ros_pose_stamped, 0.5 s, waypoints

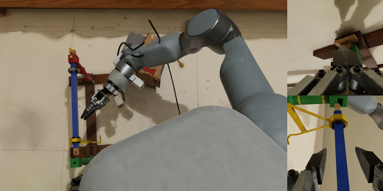R 290 159 295, -44 90 -1, -1 0 100, 45. L 119 256 42, 49 -44 -75, 73 68 8, 0. Camera 93 13 1203, 20 -9 -98, -41 -91 0
right_pose: {position: {x: 0.2901, y: 0.1587, z: 0.2949}, orientation: {x: 0.164, y: -0.690, z: -0.688, w: 0.154}}
right_gripper: {position: 0.0455}
left_pose: {position: {x: 0.1191, y: 0.2561, z: 0.0423}, orientation: {x: 0.388, y: 0.851, z: -0.107, w: 0.337}}
left_gripper: {position: 0.0000}

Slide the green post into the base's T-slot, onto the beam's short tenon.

right_pose: {position: {x: 0.2896, y: 0.1585, z: 0.2943}, orientation: {x: 0.167, y: -0.691, z: -0.686, w: 0.156}}
right_gripper: {position: 0.0451}
left_pose: {position: {x: 0.1210, y: 0.2552, z: 0.0393}, orientation: {x: 0.388, y: 0.851, z: -0.107, w: 0.336}}
